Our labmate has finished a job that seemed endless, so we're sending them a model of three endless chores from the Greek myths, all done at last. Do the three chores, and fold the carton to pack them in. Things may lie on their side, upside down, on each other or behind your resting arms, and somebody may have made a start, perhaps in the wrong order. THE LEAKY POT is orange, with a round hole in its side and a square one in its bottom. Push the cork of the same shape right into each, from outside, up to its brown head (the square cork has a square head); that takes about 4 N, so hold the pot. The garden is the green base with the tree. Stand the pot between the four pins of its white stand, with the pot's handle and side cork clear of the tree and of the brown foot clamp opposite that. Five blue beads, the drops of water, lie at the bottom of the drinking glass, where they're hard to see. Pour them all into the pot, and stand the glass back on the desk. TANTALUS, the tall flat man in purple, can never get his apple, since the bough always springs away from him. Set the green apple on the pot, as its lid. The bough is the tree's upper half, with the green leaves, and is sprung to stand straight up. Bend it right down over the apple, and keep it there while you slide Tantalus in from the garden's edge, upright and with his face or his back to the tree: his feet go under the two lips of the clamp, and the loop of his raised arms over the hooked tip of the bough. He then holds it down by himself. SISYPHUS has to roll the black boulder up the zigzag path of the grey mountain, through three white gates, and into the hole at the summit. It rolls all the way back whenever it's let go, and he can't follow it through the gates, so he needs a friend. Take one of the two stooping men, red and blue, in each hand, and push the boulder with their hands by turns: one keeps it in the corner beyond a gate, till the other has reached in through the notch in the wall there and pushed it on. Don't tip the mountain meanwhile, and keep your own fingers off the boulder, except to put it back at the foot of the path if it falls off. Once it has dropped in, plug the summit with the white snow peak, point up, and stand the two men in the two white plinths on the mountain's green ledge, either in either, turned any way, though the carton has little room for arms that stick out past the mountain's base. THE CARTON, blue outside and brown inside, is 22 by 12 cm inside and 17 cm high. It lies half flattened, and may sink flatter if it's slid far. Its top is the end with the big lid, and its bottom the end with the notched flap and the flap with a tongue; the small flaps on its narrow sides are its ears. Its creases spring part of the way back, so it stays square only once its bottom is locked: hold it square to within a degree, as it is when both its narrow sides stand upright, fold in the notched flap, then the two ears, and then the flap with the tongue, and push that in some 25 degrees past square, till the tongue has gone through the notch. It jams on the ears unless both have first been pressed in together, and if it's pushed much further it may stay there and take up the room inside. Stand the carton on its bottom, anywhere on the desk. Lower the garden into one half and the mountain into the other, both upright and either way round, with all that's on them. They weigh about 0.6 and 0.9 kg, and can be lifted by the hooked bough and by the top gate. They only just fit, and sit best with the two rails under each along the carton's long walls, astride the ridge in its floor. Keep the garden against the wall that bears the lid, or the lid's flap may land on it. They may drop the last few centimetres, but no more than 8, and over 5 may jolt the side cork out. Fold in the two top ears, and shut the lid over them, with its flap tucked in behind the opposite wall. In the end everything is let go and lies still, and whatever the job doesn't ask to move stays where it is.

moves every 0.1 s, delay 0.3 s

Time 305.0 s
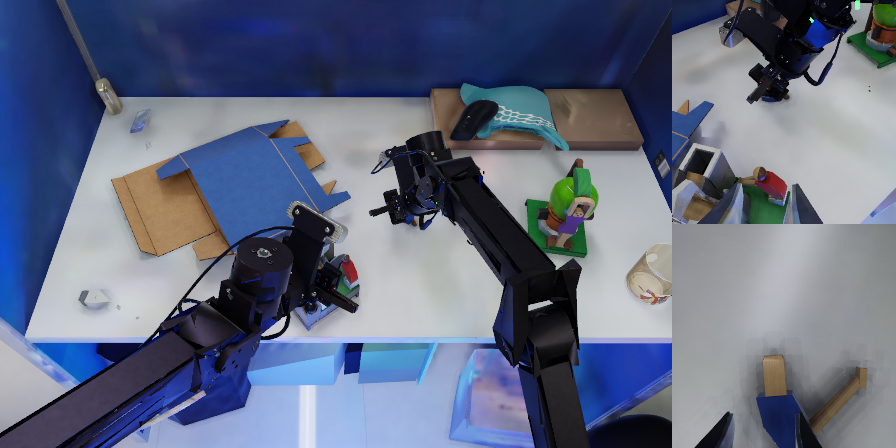C556 R531706402479586546593504536028 L502662349554544572580499441023

R503494513504499498500
R502493513504499498500
R503492511504499498500
R504492508504499498500
R504491507505499498500
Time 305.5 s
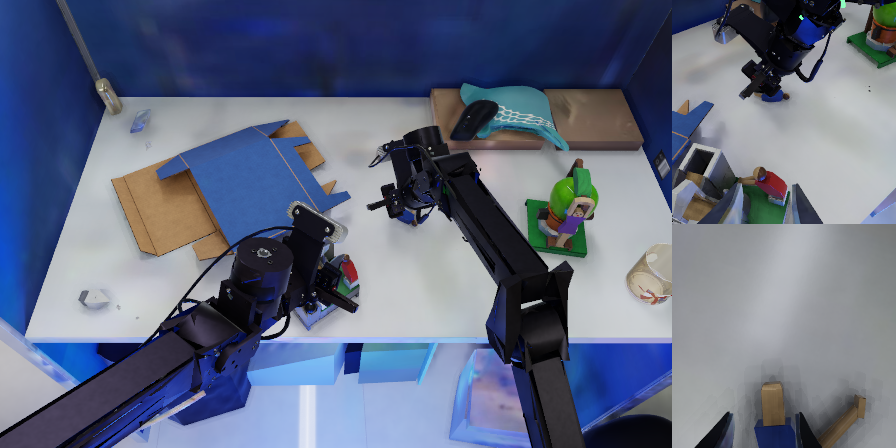C556 R530706406478586547593503537028 L502662349554544572580499441023

R503490507505499499500
R503489507505499499500
R503485509506499499500
R503485509506499498500
R503485509506500498500
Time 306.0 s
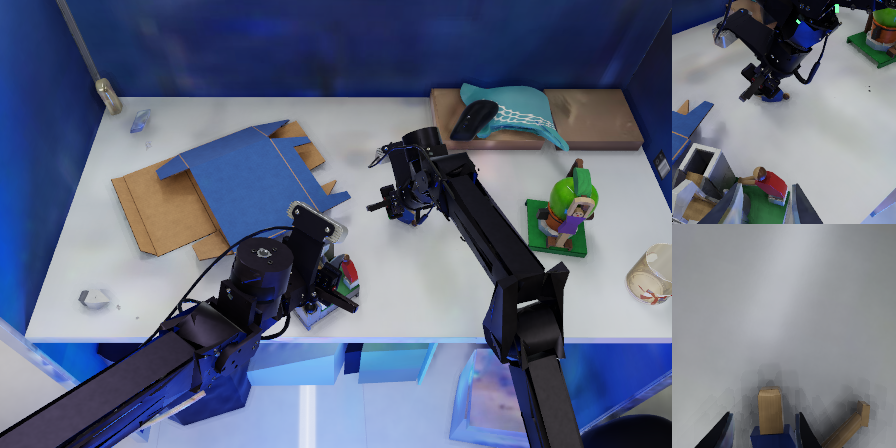C556 R530708406478586546593504537028 L502662349554544572580499441023

R503486508506500498500
R503487508505500498500
R503486508506499499500
R503486508506499499500
R503487508505500498500
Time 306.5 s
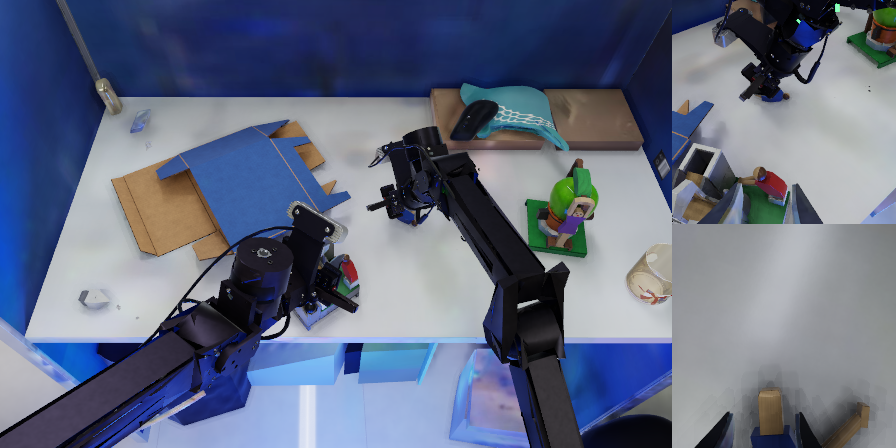C556 R530708406478586546593504538028 L502662349554544572580499441023

R503484509506500498500
R503487508505500498500
R503490507505500498500
R503489508505500498500
R504489508505499498500
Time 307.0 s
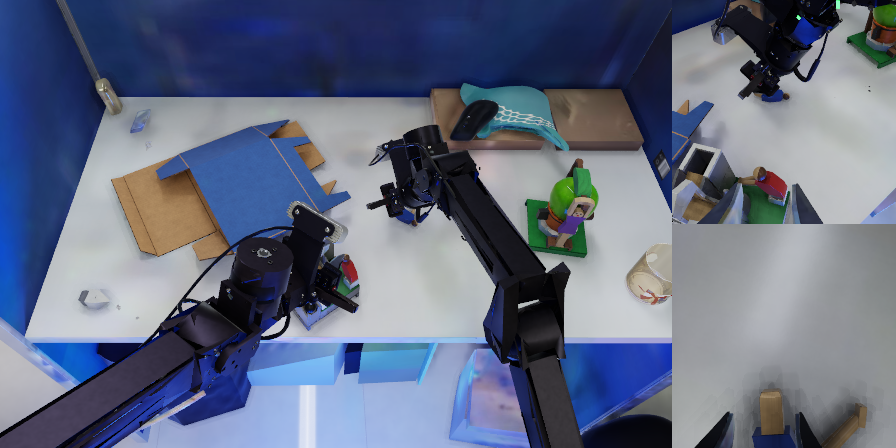C556 R530707406478586546593504538028 L502662349554544572580499441023

R504488508505500498500
R503490507505500498500
R503490507505500498500
R503489507505499498500
R503487508506500498500
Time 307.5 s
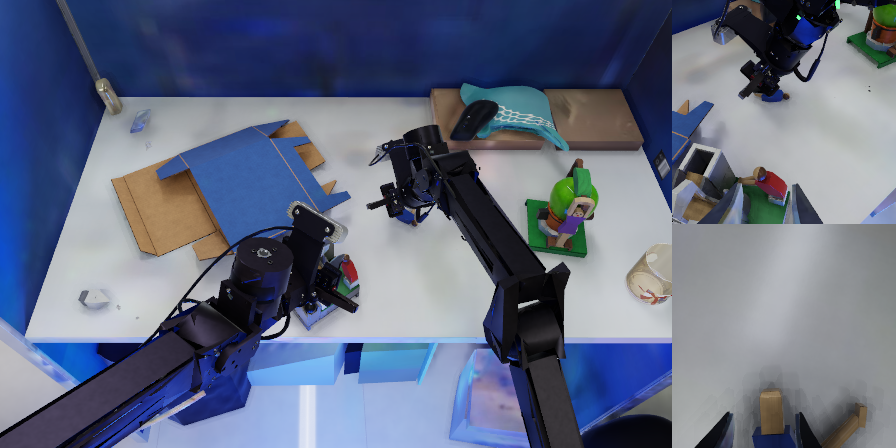C556 R530707406478586546593504538028 L502662349554544572580499441023

R503487508505500499500
R503486509506500499500
R503486509506500498500
R503487508505500498500
R503486508505500498500
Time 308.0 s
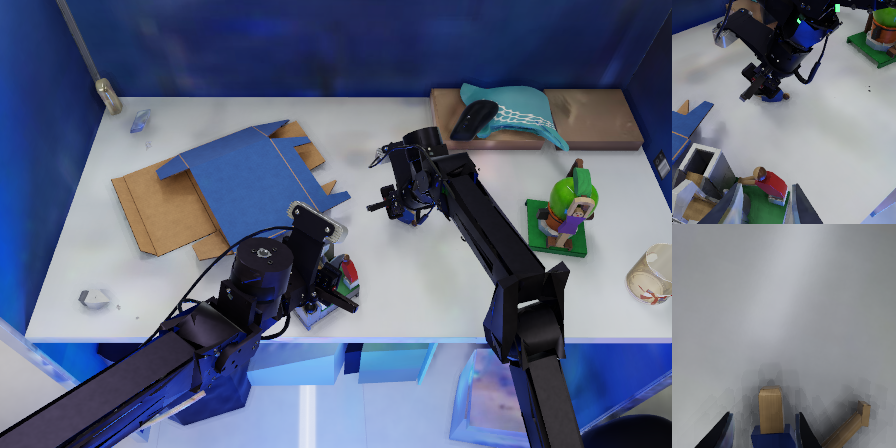C556 R530708406478586546593504538028 L502662349554544572580499441023

R503488508505500498500
R504491507505500498500
R504491507505500498500
R503490507505499498500
R503486509506499499500
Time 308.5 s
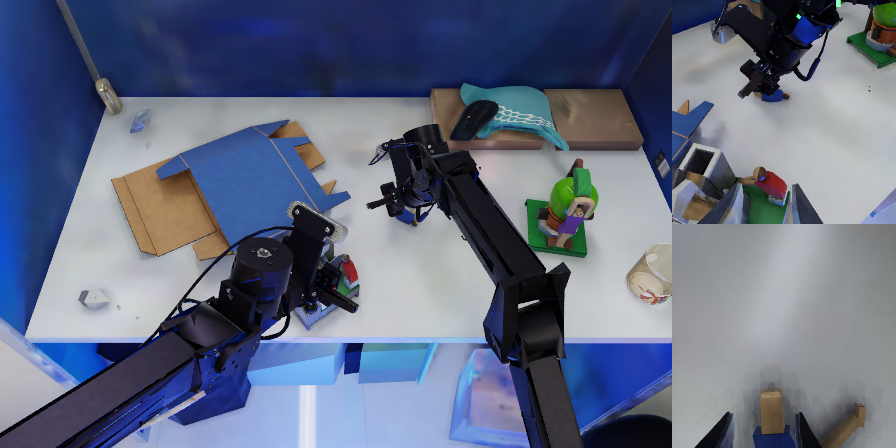C556 R530707406478586546593504538028 L502662349554544572580499441023

R503486509506500499500
R503490512506500499500
R502493514506500499500
R501497515506500499500
R501501514505500499500
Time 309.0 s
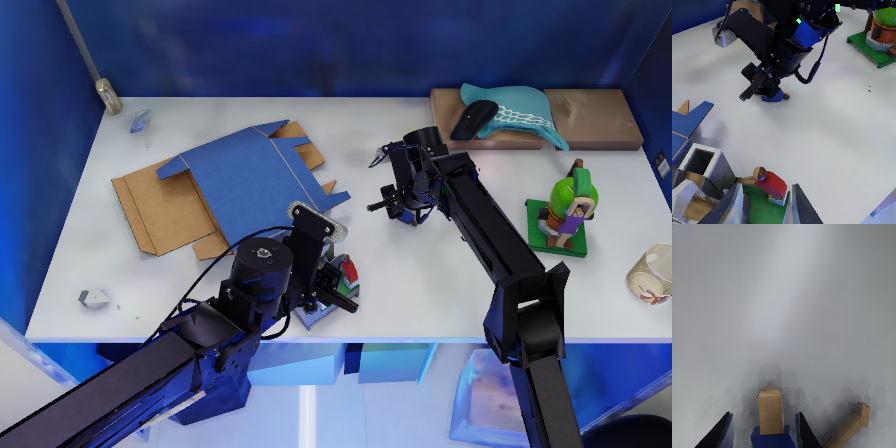C556 R530708406478586546593504538027 L502662349554544572580499441023

R502496512505500499500
R502491510505500499500
R503488509505500499473
R503489508505500498473
R503491507504500498487
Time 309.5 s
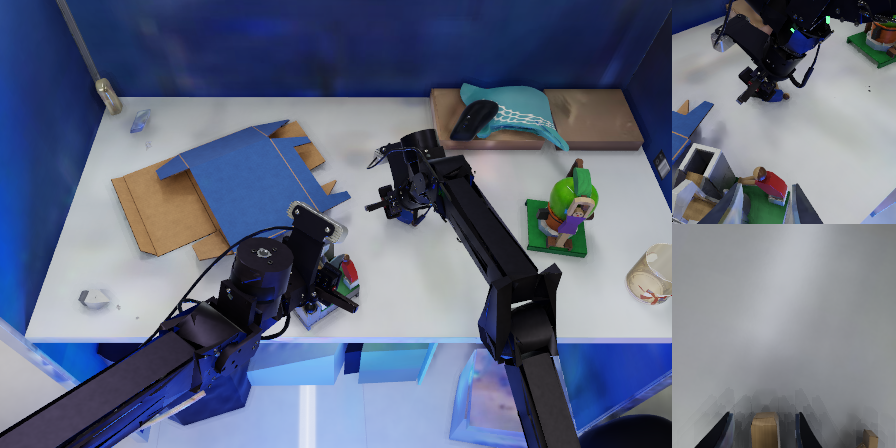C556 R530711408478586547593504538027 L502662349554544572580499441023

R503491507505500498490
R503491507505500498490
R503491507504500498490
R503482507504500498490
R503473506504500498490
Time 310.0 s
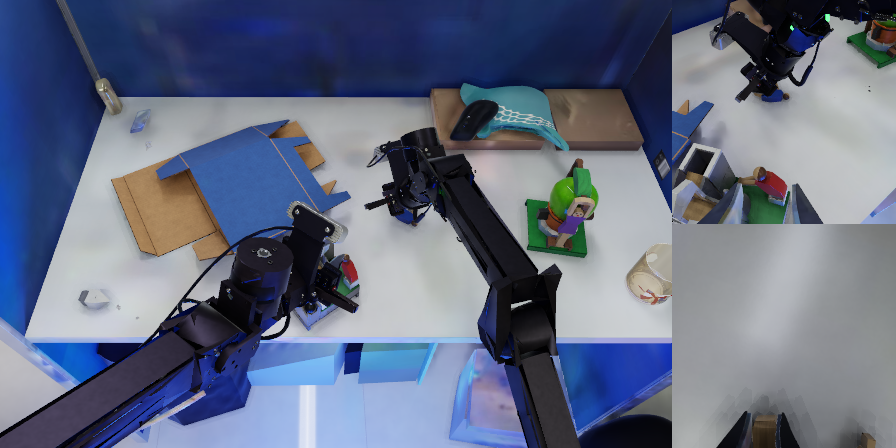C556 R530710409477585547593504538011 L502662349554544572580499441023

R503467506505500499490
R504468506504500499490
R504479505504500498490
R504490502502500498490
R504493504503500498490
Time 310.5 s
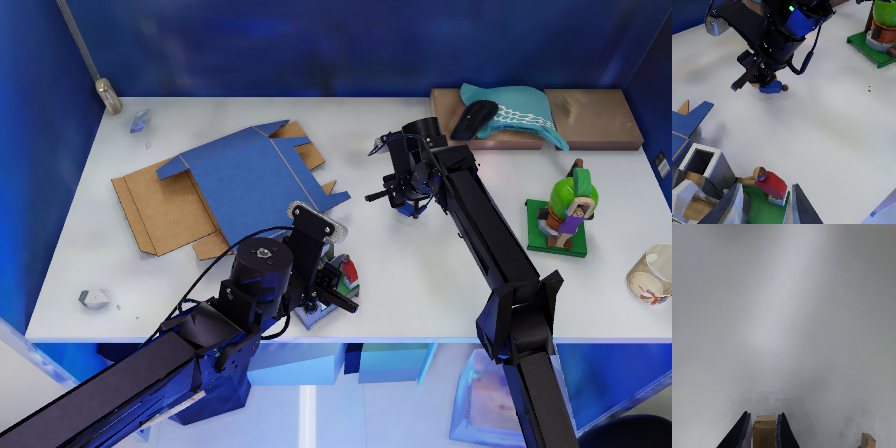C556 R529705409477585548593504538011 L502662349554544572580499441023

R504490507504500498490
R503489508505500498490
R503490507504500498490
R503491507504500498490
R503490507504500498490
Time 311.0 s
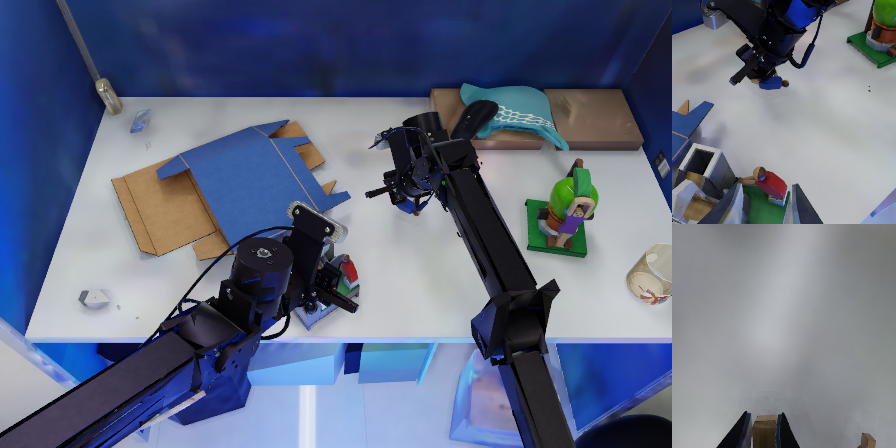C556 R529702409477585548593504538011 L502662349554544572580499441023

R503489507504500498490
R503489507504500498490
R503489507504500498490
R503489507505500498490
R503489507505500498490
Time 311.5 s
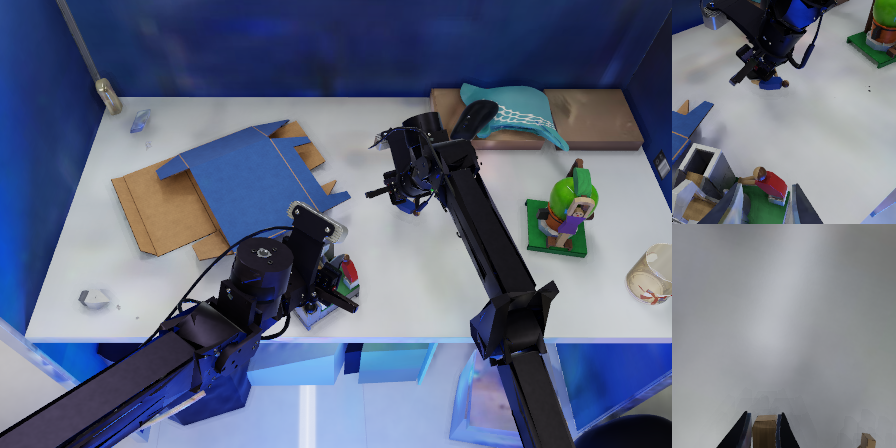C556 R529702409477585547593504538011 L502662349554544572580499441023

R503491507504500499490
R502491506504500499490
R502491506504500499490
R502491506504500499490
R502491506504500499490
R502491506504500499490
R502492505503500499490
R501494504
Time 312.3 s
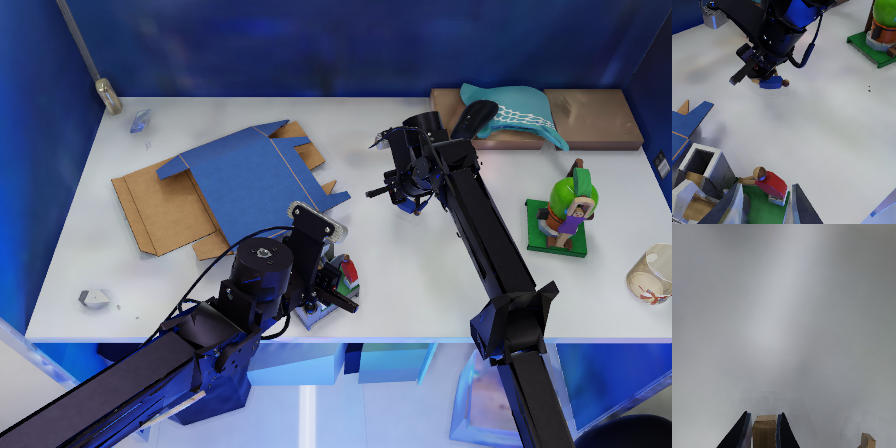C556 R530702409478585548593503537011 L502662349554544572580499441023

R501495502
R501496501
R501496501
R501496501
R500495495499500501490 L505505501504502507500
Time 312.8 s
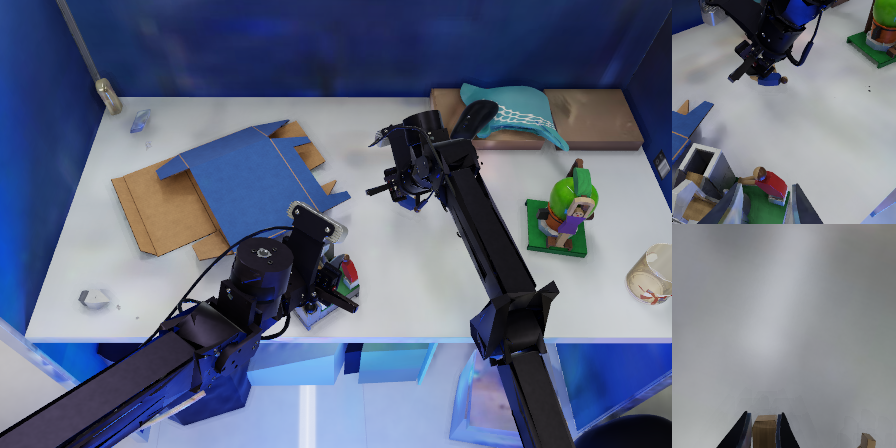C556 R530701410478584550593502537011 L502662349554544572580499441023

R498495489497501503490 L509510502508504514500
R497497484496501504490 L513514503510505518500
R496500482496502505490 L512513504511505519500
R495496487498502505490 L512512504512505519500
R494496488498502505490 L512512504512505519500
R495500484496501505490 L513511504512504519500
R495500484495501505490 L512511504512504519500
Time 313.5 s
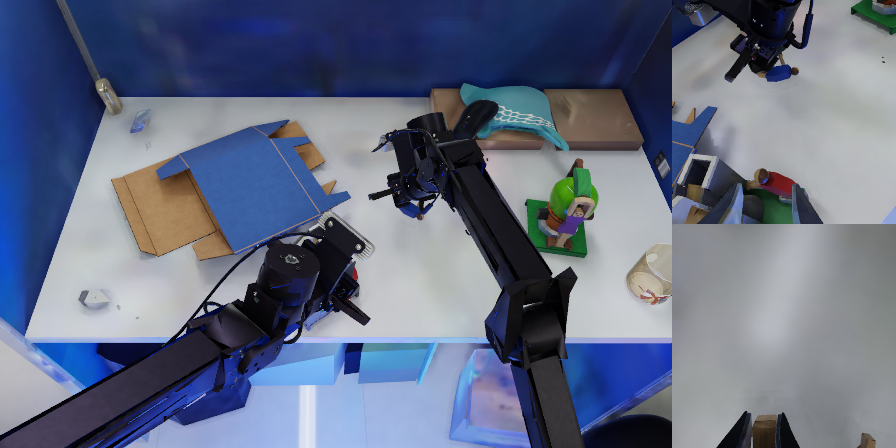C556 R531700405478586546593505536011 L506667350549548573575520437023

R494498485496502505490 L512511504512505518500
R495499484495502505490 L512511505512505518500
R495500484495502505490 L512511505512505518500
R494500483495502505490 L513510504513504519500
R495500483495502504490 L512510504513504519500
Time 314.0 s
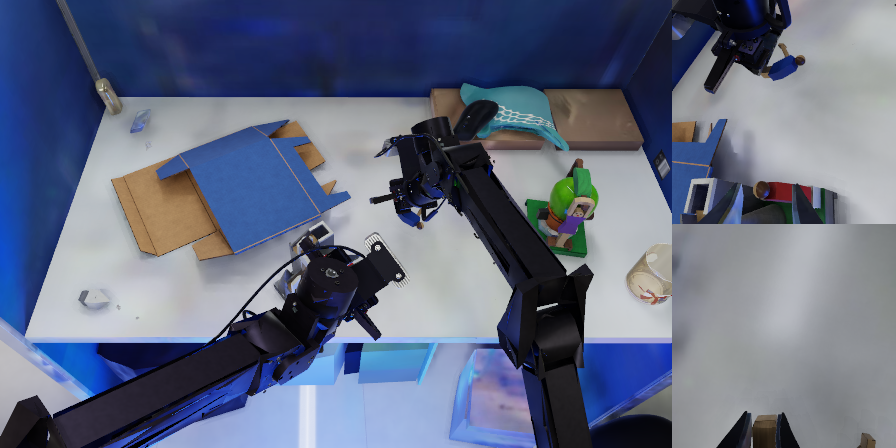C556 R530697398474587542594513532011 L512674351540549577557553437023

R495499484495501505490 L512510504512504519500
R494500483495501505490 L512510505512504518500
R494501482495501505490 L512511505512505518500
R495500483495502505490 L513511504512505518500
R494500483495502505490 L513510504512504519500
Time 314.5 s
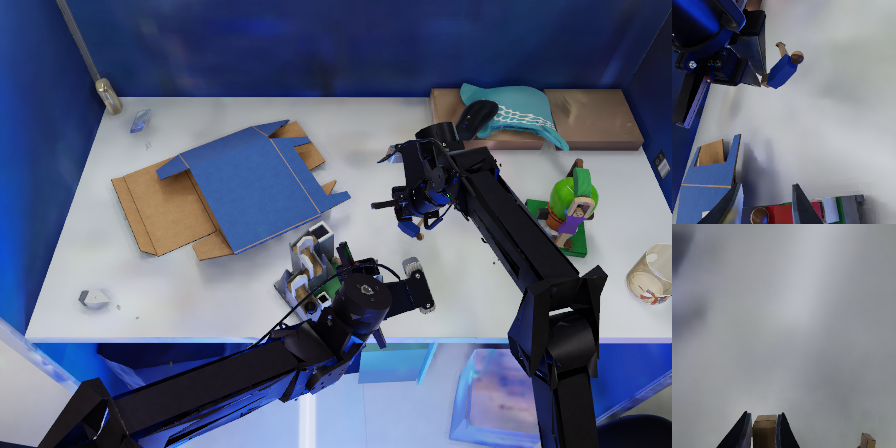C556 R530696391470588537594520528011 L518680352532546582532577444023

R494500483495502505490 L513510504512504519500
R494500482495501504490 L512510503512504519500
R494500484495501504490 L511509504511504517500
R495500486495501504490 L509507503509503514500
R496502487495501504490 L507505503508503512500
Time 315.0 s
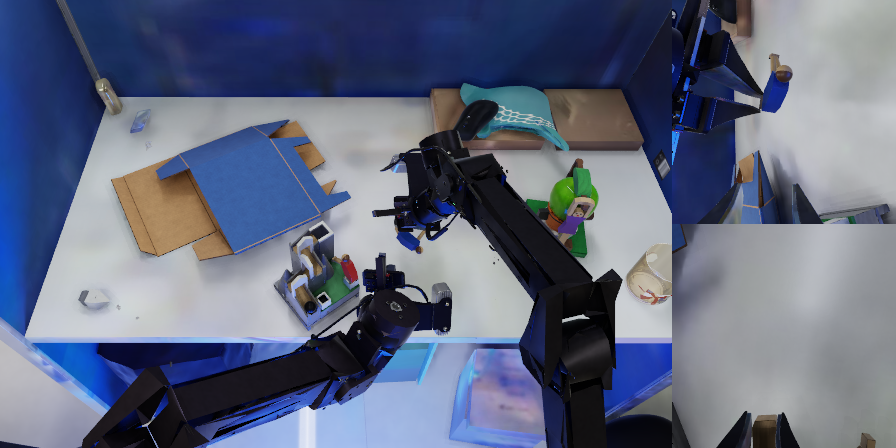C556 R529695384466588532593527524011 L524686354527541587503590457023

R497503489496501503490 L504502502505501507500
R497503491497500502490 L504502502505501506500
R496502491497500502490 L505503502505501506500
R496501491497500502490 L506505502505502508500
R496501491497501503490 L506505501505502508500
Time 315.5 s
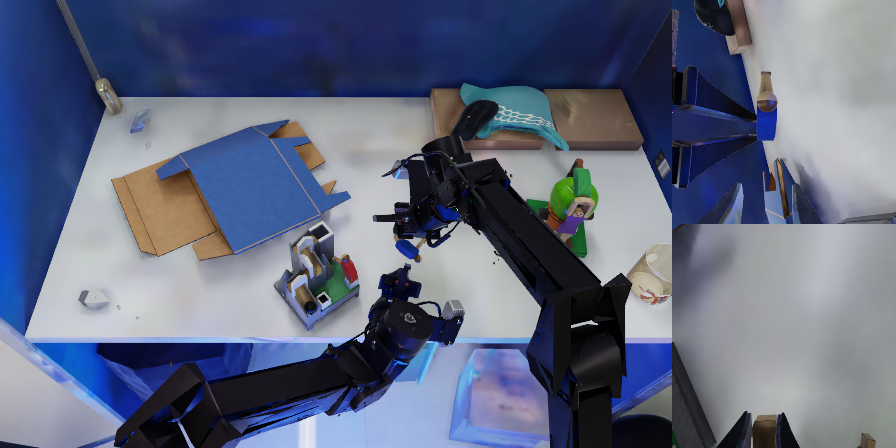C556 R528695379463588529593532521011 L528689355524537590483593467023

R496502491496501503490 L505503502505501507500
R497502493497500502490 L502502501503500504500
R497503495
R497503495
R498503495
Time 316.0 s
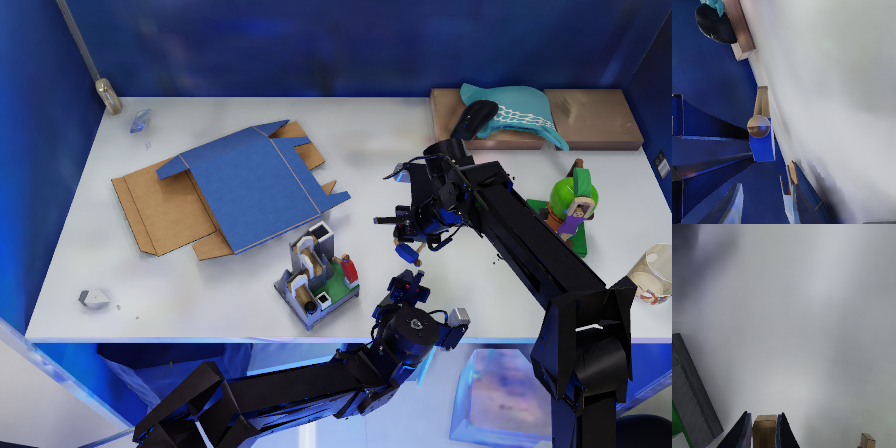C556 R528694377462588528592534519011 L530692356523534591472592473023

R498503495
R498503496
R497503496
R497503496
R498503496
R498503496
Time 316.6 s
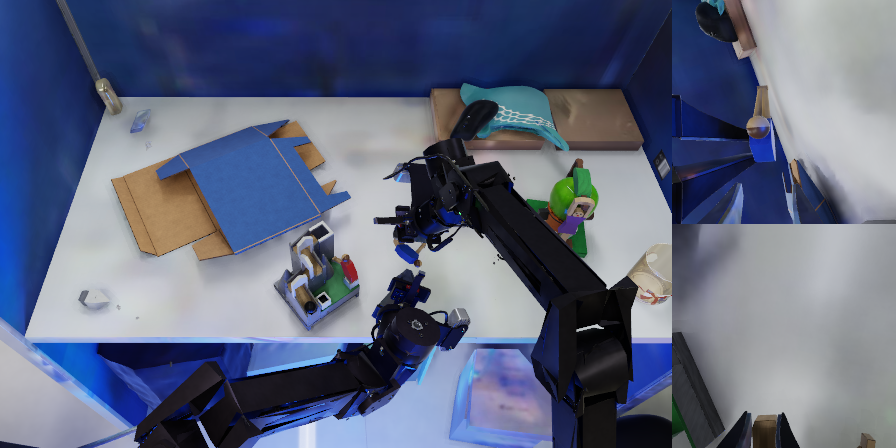C556 R528694377462588528592534519011 L530692356522533592471592474023

R498503496
R497503496
R497503496
R498503496
R498503496
R498503496
R498503496
R497503496
R498503497
R498503497
R499503498
R499502498
R499502498
R499502498
R499502499
R499502499 L503500503500499499500
R499502498 L506500506500498498500
R499502499 L506501508499497498500
R499502499 L504503509499497499500
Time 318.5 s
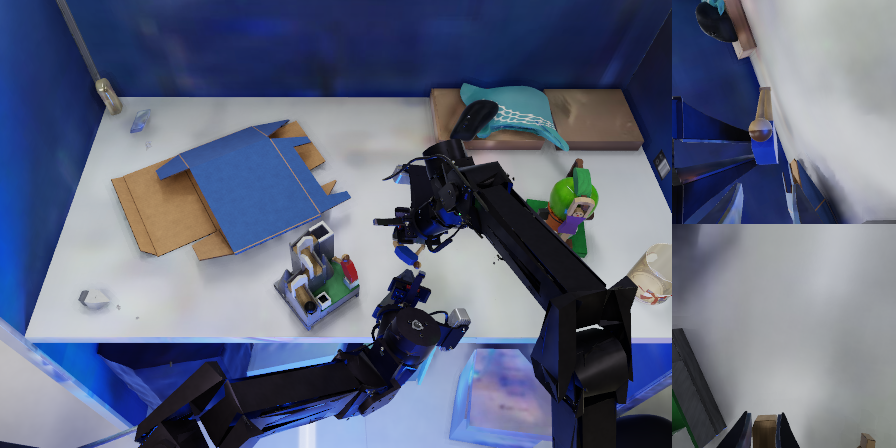C556 R527694376461588527592535519011 L531692356522533592471592474023

R499502499 L502505510
R499502498 L501506512
R499502499 L501506512
R499502499 L501505510
R499502499 L501505507
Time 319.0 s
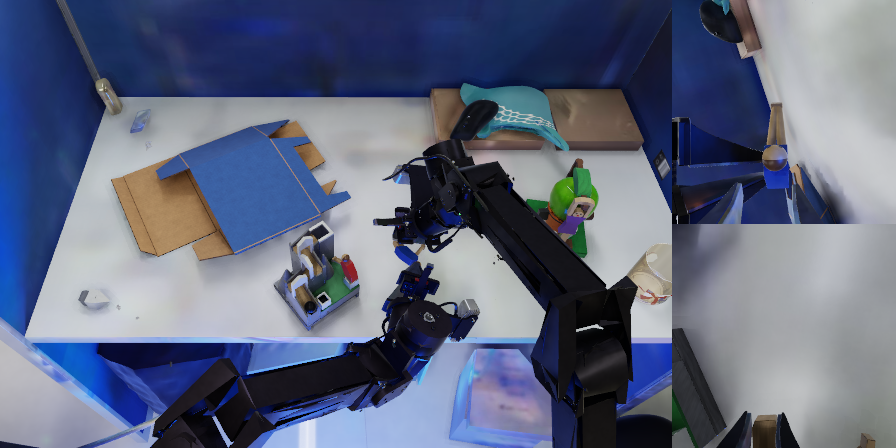C556 R527694376461588527592535519011 L534692359521532593474593474023

R499502499 L502504507
R499502499 L503504507
R499502499 L502504507
R500502499 L501504505
L500503503499501500476
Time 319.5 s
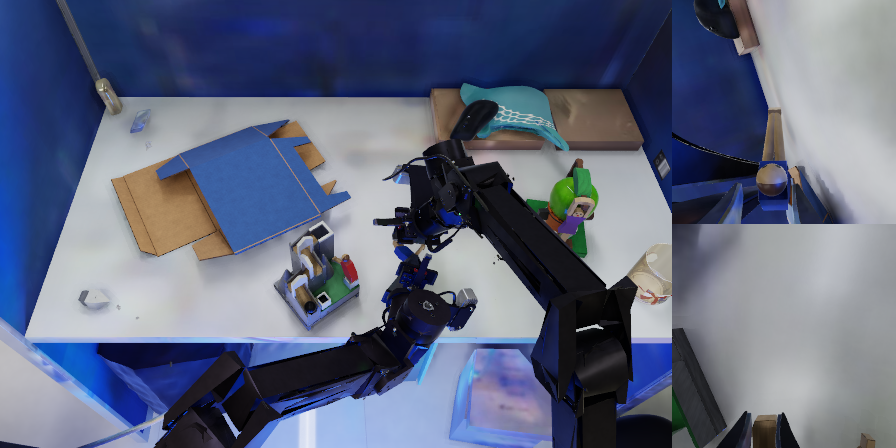C556 R527694376461588527592535519011 L534693364519532593475593473023

L500502501499501500476
R500502499 L501499501500501499487
R500502498 L501499501499501499487
R500502498 L500499501499501499487
R500502499
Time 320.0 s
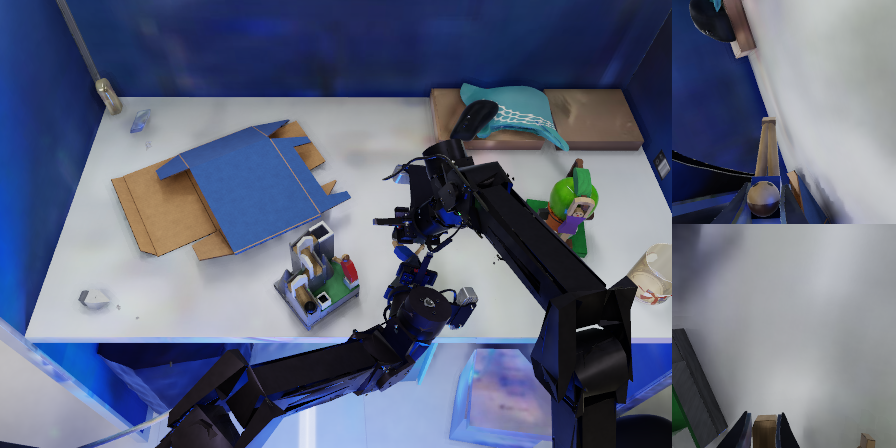C556 R527694376461588527592535519011 L535695365519533593474593473013

hold
hold
hold
hold
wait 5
R499500499500500500514
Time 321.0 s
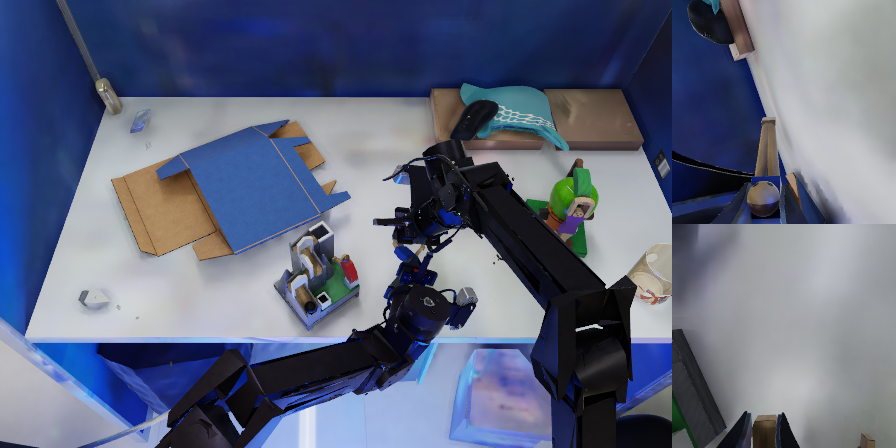C556 R527695376461588527592535518011 L535695365520533592474592472013

R499500499500500500513
R499500499500500500510
R502499502 L502500498
R503499502 L503500497
R502499502 L502500498
R502498503
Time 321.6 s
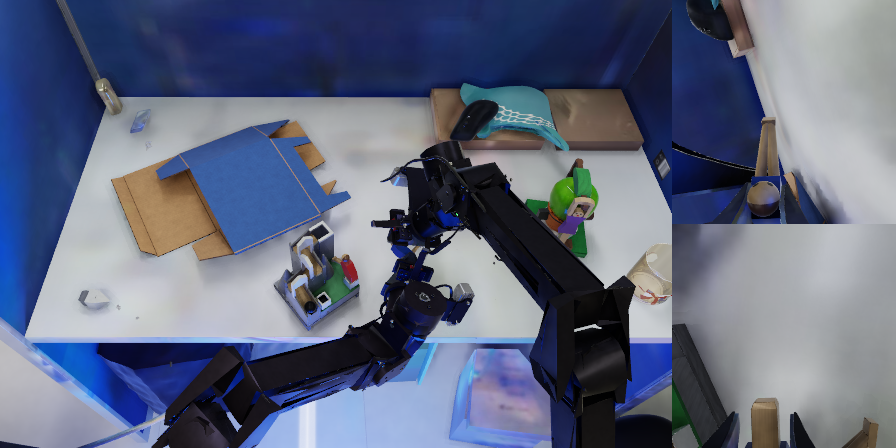C556 R526695375460588525592536519023 L534695367520534592475593472013

R502497503
R505489501
R509481498
R512478498505500500500 L493496487495498498490
R513480500509499501500 L485492475489496495490
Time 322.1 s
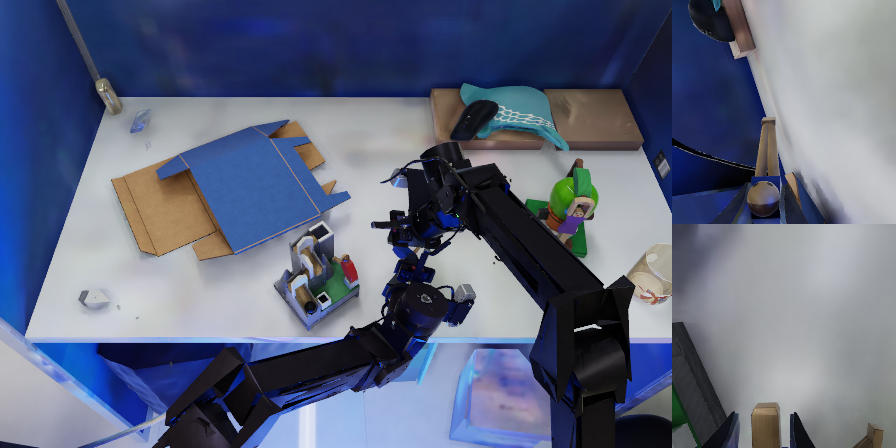C556 R526695374461589525592536519023 L534694366520533592475593472013

R511488503509499500500 L486491476489496494490
R509491505510499500500 L485492475488495493490
R509492505512499501500 L480496472485494493490
R508492506511499501500 L483496476487495494490
R506491506512499501500 L482492477487496493490
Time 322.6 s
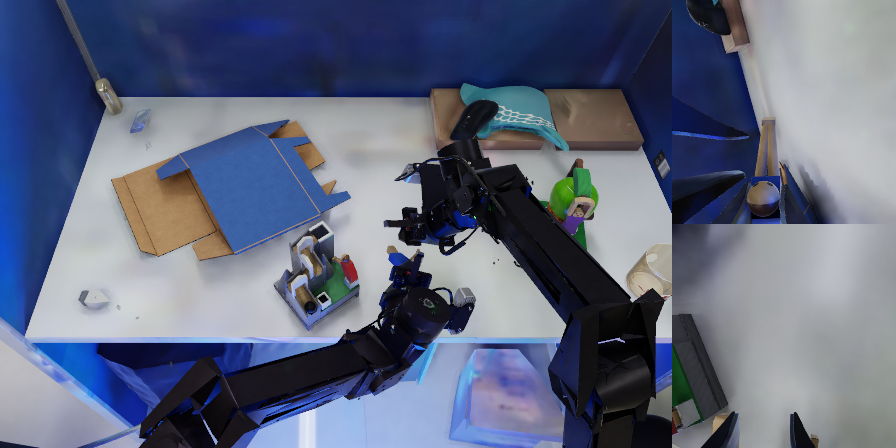C556 R530689373460587529591535522023 L532690360520539590481592464013

R503492502514498501500 L477493476484495493490
R503492503512499501500 L481494481487496494490
R500492502514499501500 L479492484487496494490
R497495498516499501500 L473493483485495494490
R497494499514499500500 L476492486487496495490
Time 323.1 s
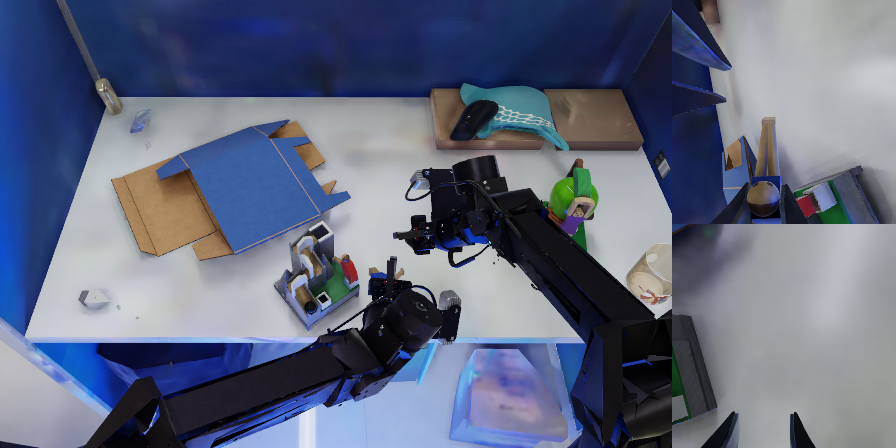C556 R533689372457581539590533529023 L523685349518554582495584446013

R494493499516499500500 L474490488487495494490
R493495496518499501500 L471491485484495494490
R494495497516499501500 L475492487486496495490
R493492498517499501500 L474492488486496494490
R492493495519499501500 L470492487484495493490
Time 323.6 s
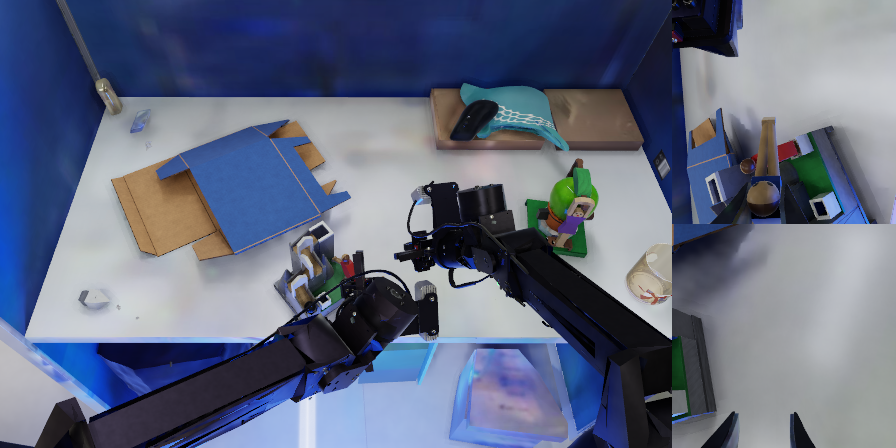C556 R532689367454571553588529538023 L513677341520566572509572431013

R493493498516500501500 L475493489487496494490
R493492498517500501500 L472498492486496494490
R491492496519500501500 L467500492484496493490
R493493497515500501500 L472501493486496495490
R492492498516500502500 L472504494486496495490
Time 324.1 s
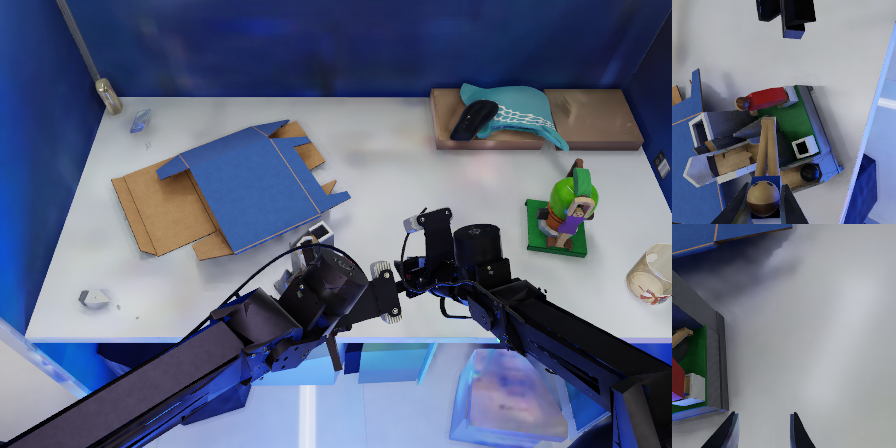C556 R528690362450560563586523546023 L502670338523575562522558422013

R489493496518500502500 L469507494484497493490
R491494497516500501500 L470505496486497494490
R488495497517500502500 L470508497486497494490
R485498496519500502500 L469512496483497493490
R488497497515501502500 L474510497486497494490
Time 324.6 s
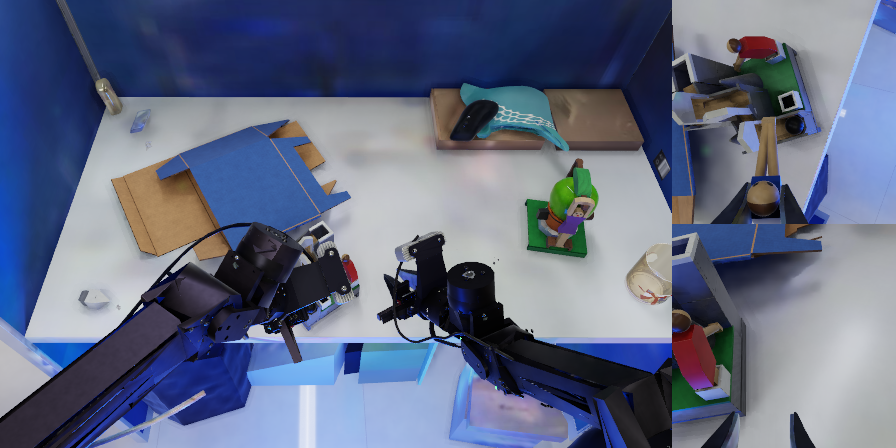C556 R522692357446543572583514554023 L486669337529583548535537414013

R486494498516500503500 L478515499486498494490
R484496497518500503500 L479519501485498492490
R487498497515501502500 L480519502486498493490
R495491501511502502500 L490520503488499495490
R502489504506503502500 L498521504490500495490
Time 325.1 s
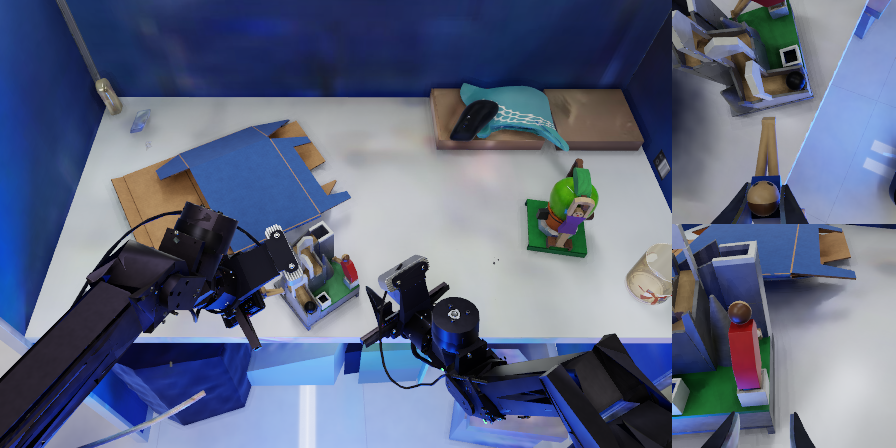C556 R515694353442526577581505559023 L473672338535587535545517412013

R504493504503503501500 L499520505491500495490
R504495503502502501500 L500513503494500496490
R503495503502502501500 L505510502496501497490
R503495503502502501500 L508508502498502498490
R503495503502502501500 L508509501498501498490
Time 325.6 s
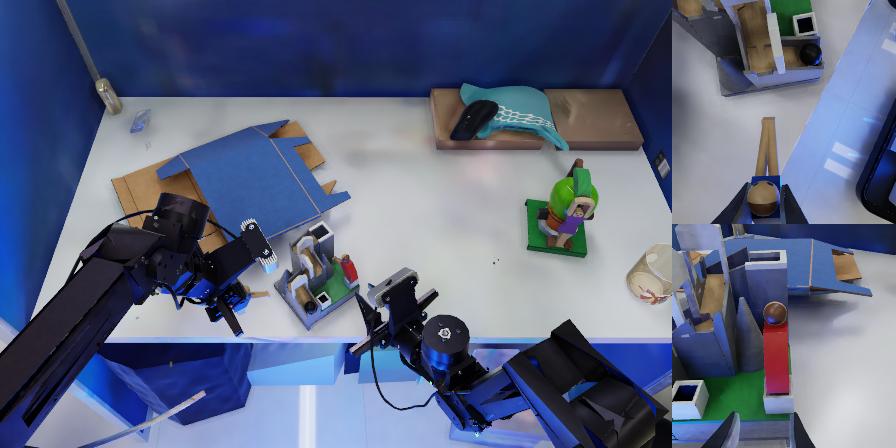C556 R511694351441519578580500560023 L467681342540588525549502413013

R503495503502502501500 L508508501498501498490
R503495503502502501500 L507508501497501499490
R503495503502502501500 L507509500496501499490
R502495502502502501500 L506508500497501499490
R502497502 L504506498
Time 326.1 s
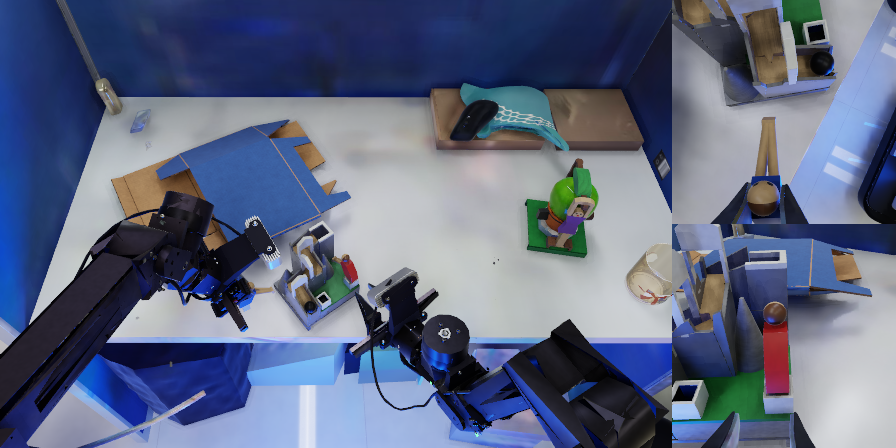C556 R511694351441519579580500560023 L469683345541588525549502413013

R501498501 L503504497
L503503496
L502503496
L502503496
L502503496
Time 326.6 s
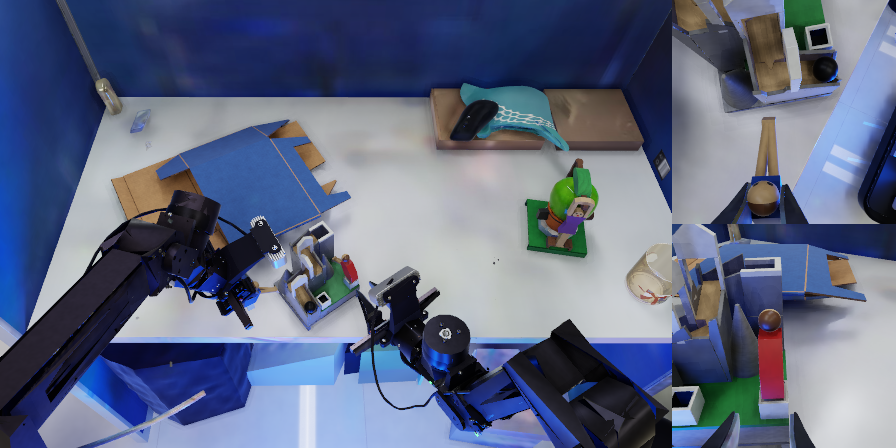C556 R512693352442517580581500559023 L470685346541588524549501413013

L502503496
L502503496
L502503496
L501502497
L500501498
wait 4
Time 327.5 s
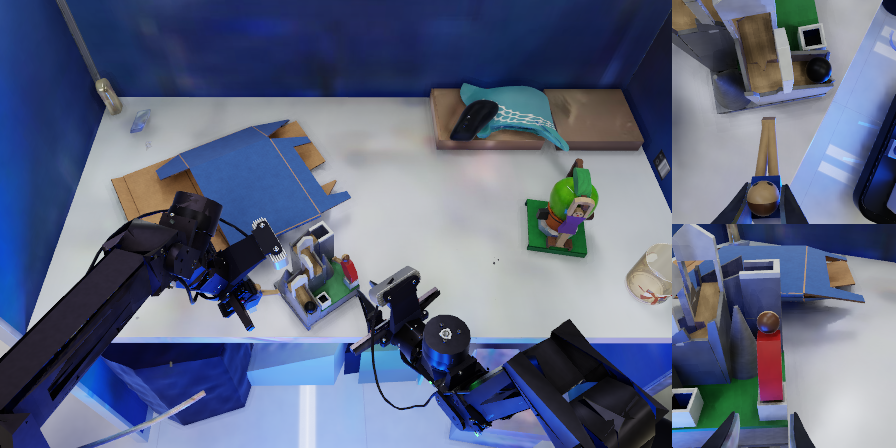C556 R512693352442517580581500559023 L471685345542588522548499412013

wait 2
R496502507500499501500
R491503514500498502500
R490504516
R490504513
R491505512
R491507510
R495506506
R498505502
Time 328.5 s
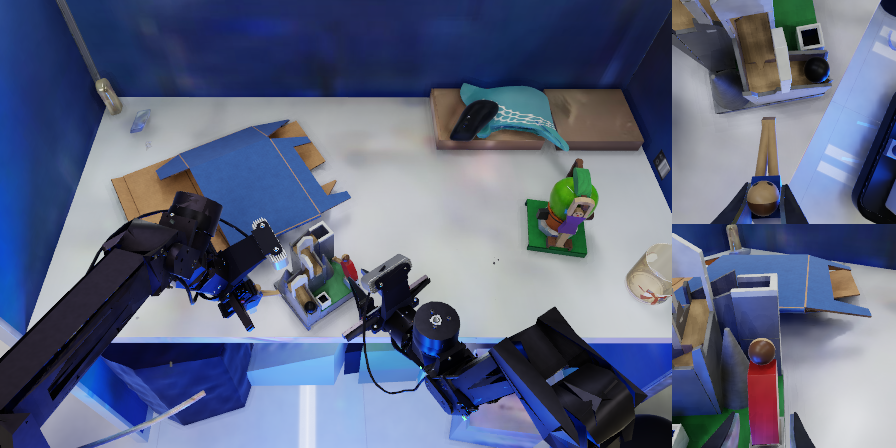C556 R508693358441514580580500559023 L471685345542588522548499412013

R499504500499499500477
R499504499499499500477
R499504499499500500486
R499504499499500500487
R500503500499500500487
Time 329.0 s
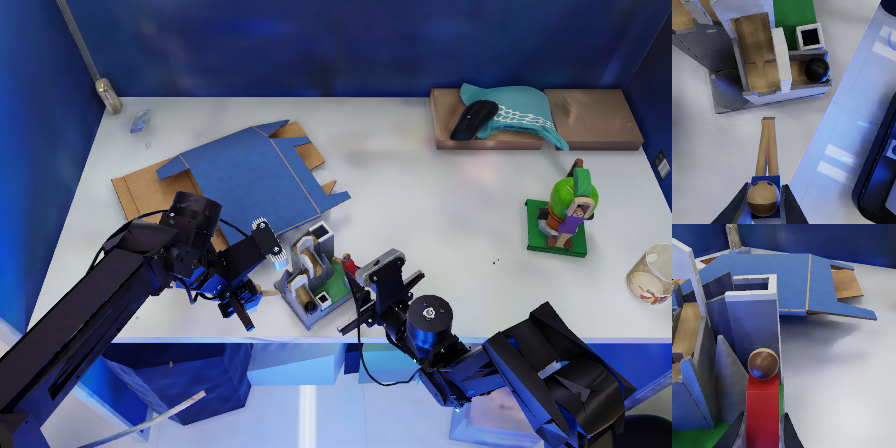C556 R506694360441514579580501560014 L471685345542588522548499412013

R501503500
R500502500498500498490
R500496500
R500491500
R500486500
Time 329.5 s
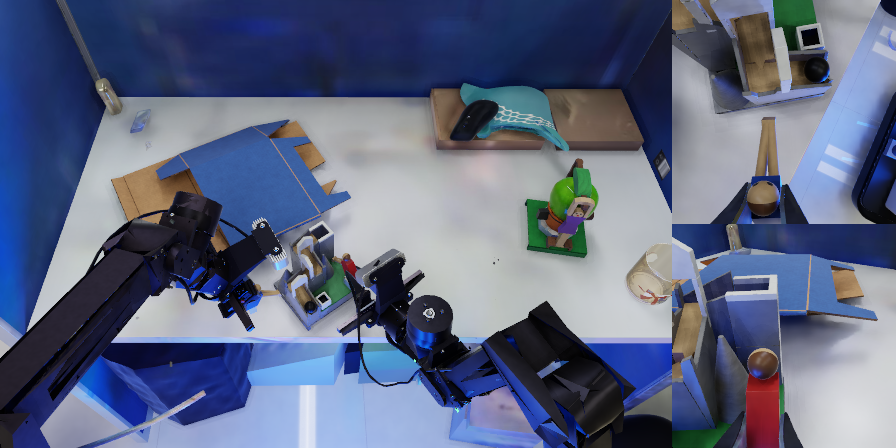C556 R506694360441514579580501560014 L471685345542588522548499412013

R500485500
R500492500
R500498500
hold
hold
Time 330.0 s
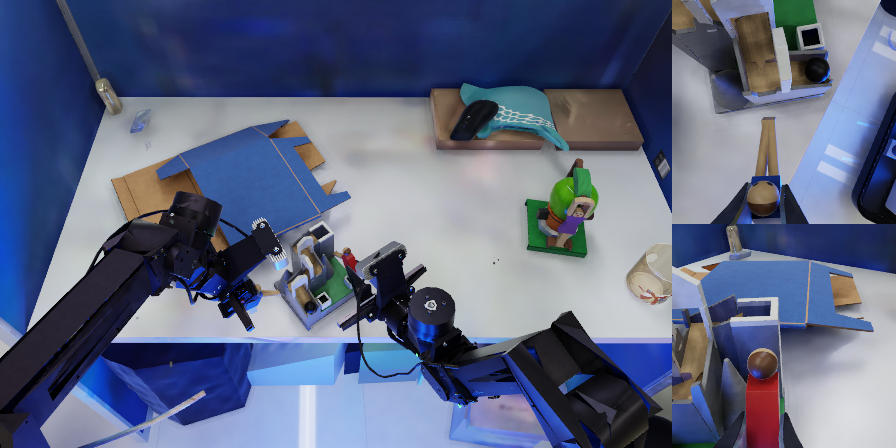C556 R507689360441516579580501560014 L471685345542588522548499412013

hold
hold
hold
hold
hold
R507500488
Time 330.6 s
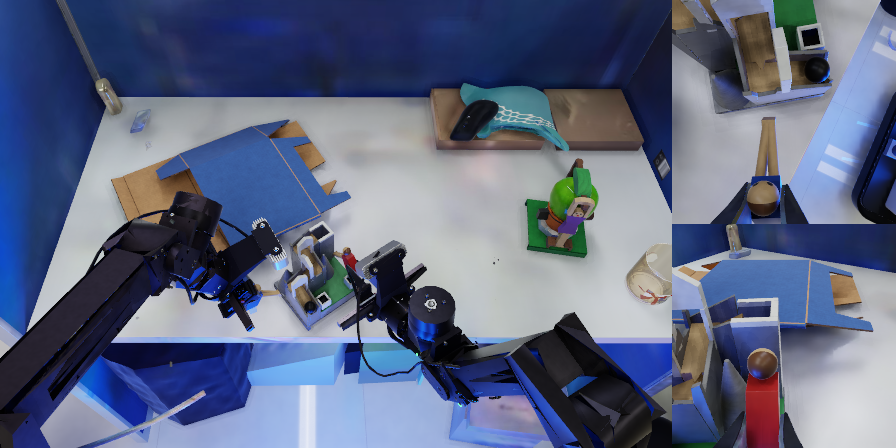C556 R507689360441517579580501560014 L471685345542588522548499412013

R515500475
R512499478
R508498476502498501490
R508500468502497501490
R505499475
R494499475502496501490
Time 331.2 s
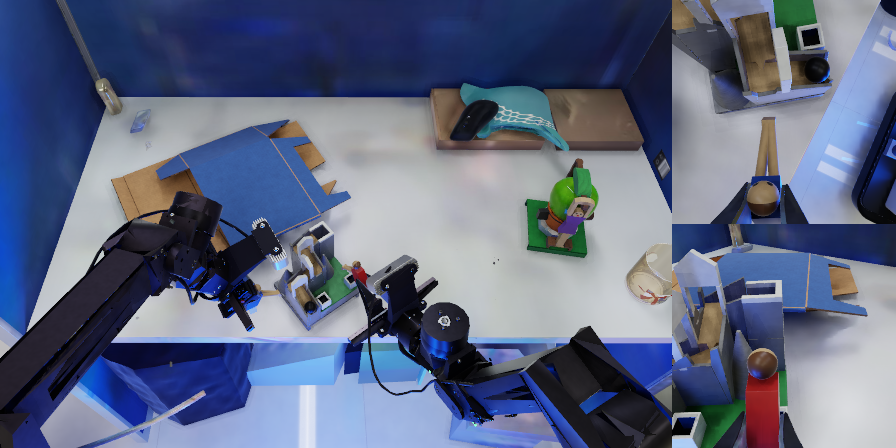C556 R510689354441518579580501560014 L471685345542588522548499412013

R488501471501494501490
R489502475501495500490
R490501481501496501490
R490501482501496501490
R490502483501496501490
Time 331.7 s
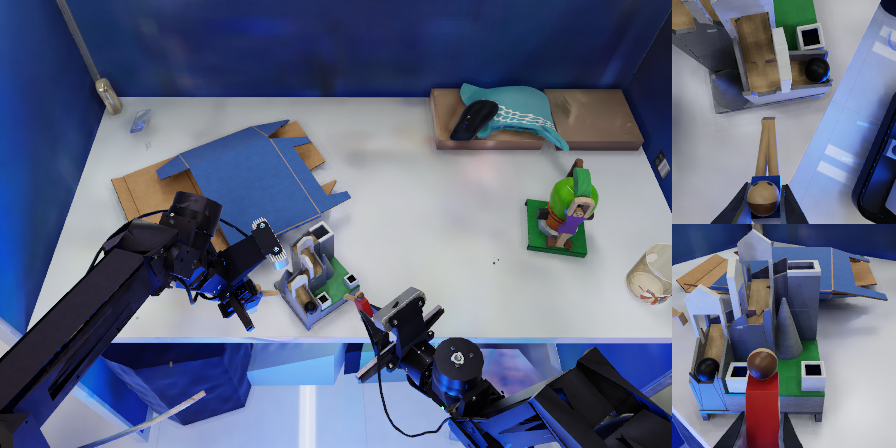C556 R511690340436516575576500565014 L471685345542588522548499412014

R492502486501497500490
R495502491
R494503497
R494503501
R493503502500499500490
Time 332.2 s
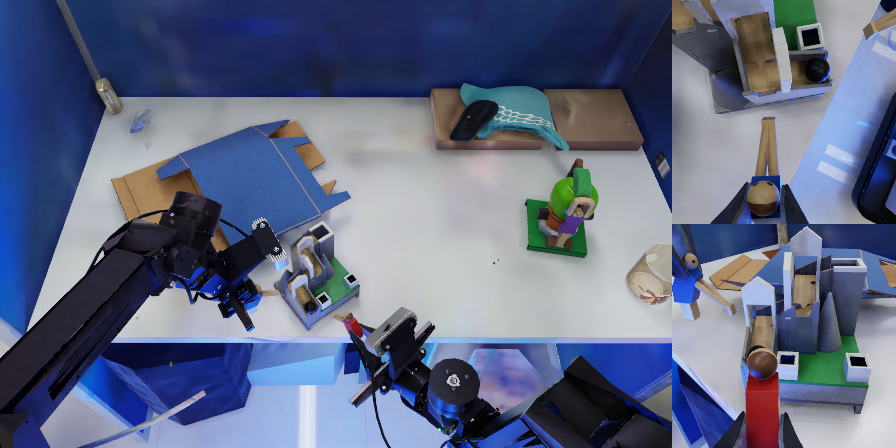C556 R507690332432515571572500569014 L471685345542588522548499412014

R493502502
R492502501
R492503501
R495504501
R498503500
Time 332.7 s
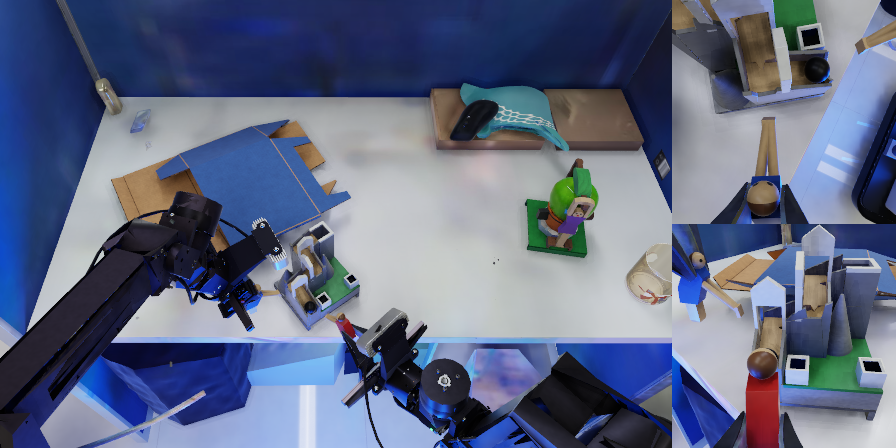C556 R504691332431515571572499570014 L471685345542588522548499412014

R500502500
hold
hold
hold
hold
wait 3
